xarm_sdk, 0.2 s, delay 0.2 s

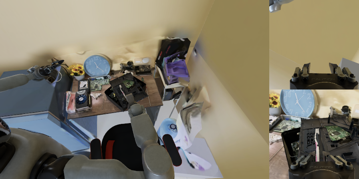R 558 -264 126, 68 47 -57, 59 -80 5, 22. L 497 111 438, 8 -86 51, 99 -1 -17, 52. Camera 42 -468 952, 58 14 -80, 24 -97 0
right.set_servo_cartesian([557.7, -264.1, 126.2, 175.0, -55.3, 40.5])
right.set_gripper_position(181)
left.set_servo_cartesian([497.4, 110.7, 438.2, -18.6, 57.5, -106.7])
left.set_gripper_position(438)

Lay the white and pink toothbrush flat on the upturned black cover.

right.set_servo_cartesian([531.7, -283.2, 166.2, 175.5, -55.4, 40.1])
right.set_gripper_position(225)
left.set_servo_cartesian([497.4, 110.7, 438.1, -18.6, 57.5, -106.8])
left.set_gripper_position(444)
